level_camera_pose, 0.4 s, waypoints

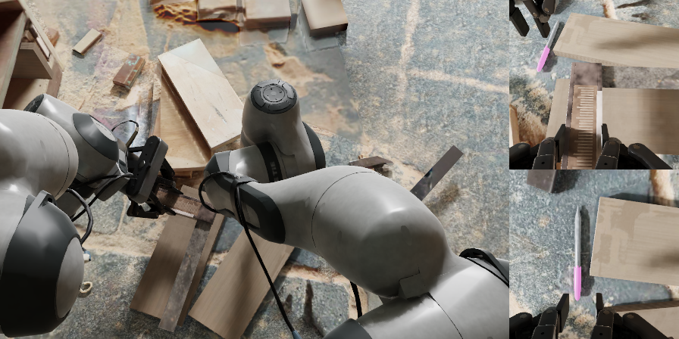R 7 995 409, -6 100 0, -42 -2 -91, 33. L -169 1001 374, 55 83 -14, -29 3 -96, 41. Camera 1078, 0 91 41, 100 0 0
R502749352494600500458498409033 L458750344555583486471503404041

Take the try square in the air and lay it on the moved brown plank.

R502757356500600499455499411034 L456757343554582481467500406001
